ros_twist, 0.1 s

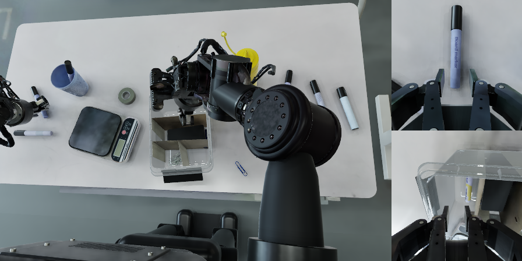R 416 -18 123, 12 36 -93, -98 -11 -17, 27. L 423 482 33, 34 23 -91, 58 -81 1, 38. Camera 161 -193 851, 24 17 -95, 7 -98 -16

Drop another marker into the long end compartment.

right_twist: {linear: {x: 0.000, y: 0.000, z: 0.000}, angular: {x: 0.00, y: 0.00, z: 0.00}}
right_gripper: {position: 0.028}
left_twist: {linear: {x: 0.001, y: -0.004, z: -0.024}, angular: {x: 0.00, y: 0.00, z: 0.00}}
left_gripper: {position: 0.039}
